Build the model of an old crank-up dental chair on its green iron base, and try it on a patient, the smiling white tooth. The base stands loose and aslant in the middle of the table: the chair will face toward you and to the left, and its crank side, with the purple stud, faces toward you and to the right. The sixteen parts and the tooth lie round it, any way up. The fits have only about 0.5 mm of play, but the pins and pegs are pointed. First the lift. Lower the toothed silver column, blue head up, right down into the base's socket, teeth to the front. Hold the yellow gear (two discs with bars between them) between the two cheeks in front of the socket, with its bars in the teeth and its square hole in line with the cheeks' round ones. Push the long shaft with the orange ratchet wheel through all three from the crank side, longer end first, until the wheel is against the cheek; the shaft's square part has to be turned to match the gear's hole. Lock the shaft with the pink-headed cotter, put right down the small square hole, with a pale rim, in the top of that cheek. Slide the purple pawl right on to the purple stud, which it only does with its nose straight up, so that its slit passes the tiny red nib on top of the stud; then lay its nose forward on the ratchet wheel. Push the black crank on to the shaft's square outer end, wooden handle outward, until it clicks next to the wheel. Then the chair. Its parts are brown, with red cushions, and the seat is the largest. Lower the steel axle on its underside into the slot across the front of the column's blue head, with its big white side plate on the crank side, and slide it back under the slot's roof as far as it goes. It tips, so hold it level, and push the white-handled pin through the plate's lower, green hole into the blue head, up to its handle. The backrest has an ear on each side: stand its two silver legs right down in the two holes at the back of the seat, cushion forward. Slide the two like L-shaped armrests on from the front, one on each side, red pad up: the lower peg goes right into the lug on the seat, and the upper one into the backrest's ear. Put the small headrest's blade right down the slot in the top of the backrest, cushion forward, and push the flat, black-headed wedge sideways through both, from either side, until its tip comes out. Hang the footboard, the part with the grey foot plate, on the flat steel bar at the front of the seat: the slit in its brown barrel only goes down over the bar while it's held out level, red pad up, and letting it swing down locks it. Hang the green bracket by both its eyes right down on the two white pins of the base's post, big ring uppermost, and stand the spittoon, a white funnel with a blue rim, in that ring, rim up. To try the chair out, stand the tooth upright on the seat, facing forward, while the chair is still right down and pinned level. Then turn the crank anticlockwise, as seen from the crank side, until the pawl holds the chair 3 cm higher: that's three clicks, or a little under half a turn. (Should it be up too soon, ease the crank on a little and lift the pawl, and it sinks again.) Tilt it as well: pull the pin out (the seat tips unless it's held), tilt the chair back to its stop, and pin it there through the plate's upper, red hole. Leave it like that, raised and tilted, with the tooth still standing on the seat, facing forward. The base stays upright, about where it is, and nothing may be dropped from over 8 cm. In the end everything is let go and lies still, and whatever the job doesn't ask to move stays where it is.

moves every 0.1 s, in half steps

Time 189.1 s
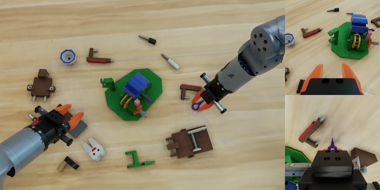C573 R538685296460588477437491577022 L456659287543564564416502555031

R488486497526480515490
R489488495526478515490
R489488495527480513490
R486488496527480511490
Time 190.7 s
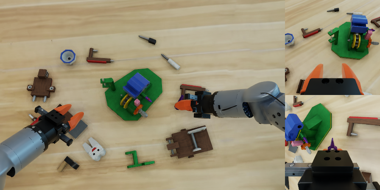C573 R524679295440578518420440492022 L456659287543564564416502555031

R481492494530480500490
R481492494532480500490
R479492493532482500490
R479492493533482498490
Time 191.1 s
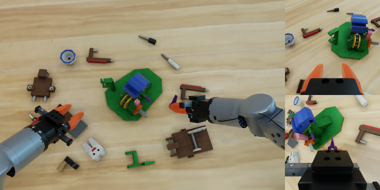C573 R520678295437573528423446467022 L456659287543564564416502555031

R479492493533482498490
R479494493533484498490
R481498494531484496490
R489500493516490498490
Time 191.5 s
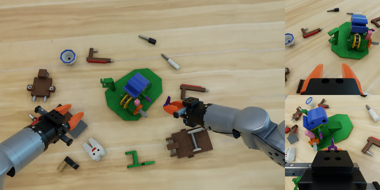C573 R516677295435567536427456448022 L456659287543564564416502555031

R488500497516492498490
R486496500525490495490
R489500495519492496490
R489500495518492498490
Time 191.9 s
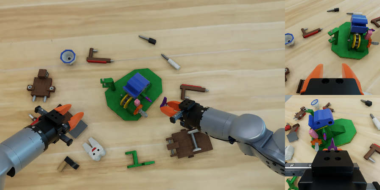C573 R514676295434562542429466438022 L456659287543564564416502555031

R488500497521492497490
R488500497521494495490
R492500497512496498490
R493502495510494497490
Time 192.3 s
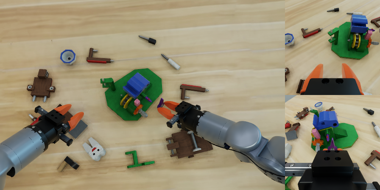C573 R512676295433558547431476432022 L456659287543564564416502555031

R490500499517494496490
R490500499519496496490
R492500497517494496490
R492502497517494496490
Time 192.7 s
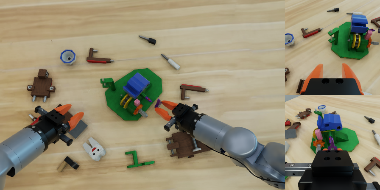C573 R510675296433553552433487427022 L456659287543564564416502555031

R492502501517496496490
R490504499517496496490
R494500499512498498490
R494504497506498497490
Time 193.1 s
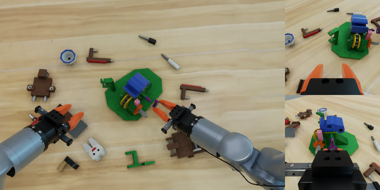C573 R509675296433549556434496425022 L456659287543564564416502555031

R492502501508498497490
R490500503508498499490
R494502501506498499490
hold
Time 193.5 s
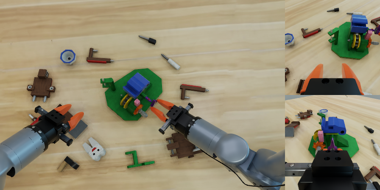C573 R507675297433547557435500424022 L456659287543564564416502555031

hold
hold
hold
R498498502500502500490
R496496501
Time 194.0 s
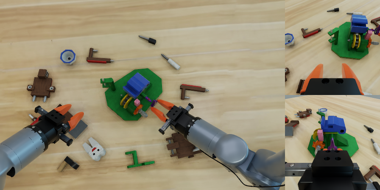C573 R507676297433547558435501424022 L456659287543564564416502555031

R491494505
R491498509
R495498507
R495500505
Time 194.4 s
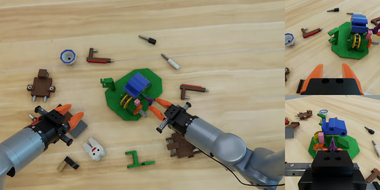C573 R505675297433547558435501424022 L456659287543564564416502555031

R495500507
R495500507
R493500507
R491500507
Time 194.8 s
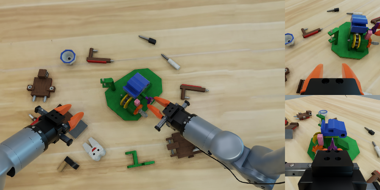C573 R504675299433547558435501424022 L456659287543564564416502555031

R491500507
R491500507
R491500507
R491500507
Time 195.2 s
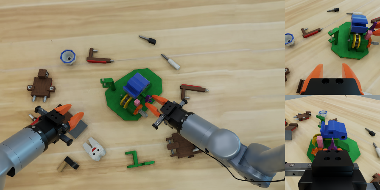C573 R503675300433547558434501424022 L456659287543564564416502555031

R491500507
R493500507500502500490
R496500503
hold
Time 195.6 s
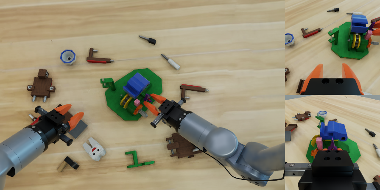C573 R502675301434547559434501425022 L456659287543564564416502555031

hold
hold
R498500502504500497490
R498500502511500493490
R498500502516500488490
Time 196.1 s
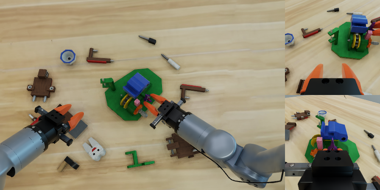C573 R502675301436546561434508425022 L456659287543564564416502555031

R498500500520500482490
R498500500523500481490
R498500500522500483490
R498500500522500483490
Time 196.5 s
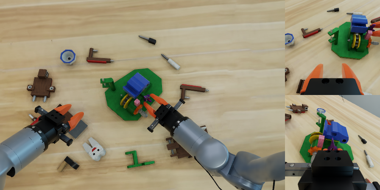C573 R502675301442544569437529428022 L456659287543564564416502555031

R498500500523500481490
R498500500523500481490
R498500500523500481490
R498500500523500481490
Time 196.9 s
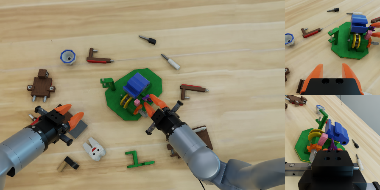C573 R502675301449539576443551435022 L456659287543564564416502555031

R498500500523500481490
R498502500522500483490
R498502500520500482490
R498502500516500486490
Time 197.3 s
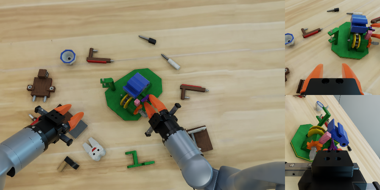C573 R502674301454533582451568445022 L456659287543564564416502555031

R498500500513500492490
R498500500507500495490
hold
hold
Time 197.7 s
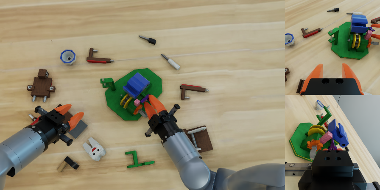C573 R502674301455532583453571448022 L456659287543564564416502555031

hold
hold
R500500500500500500514
R500500500500500500510
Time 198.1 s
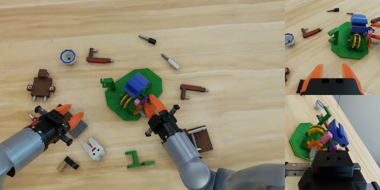C573 R502674301455531583453571448028 L456659287543564564416502555031

R505496491500500500505 L499502496499502504500
R511492479 L497504492501506508500
R513490473 L499502492501508506500
R511488475500500498500 L499504490499510510500
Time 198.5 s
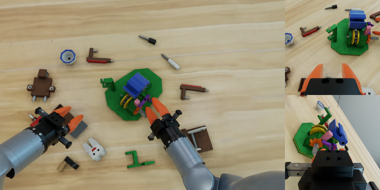C573 R504673297455532583454572448031 L456661285542567561419497559031

R511488475503498494500 L497504490498514514500
R509486477503498494500 L499500492498514512500
R505486476506496485500 L497504490498516516500
R499482476507494477500 L498506486499520520500
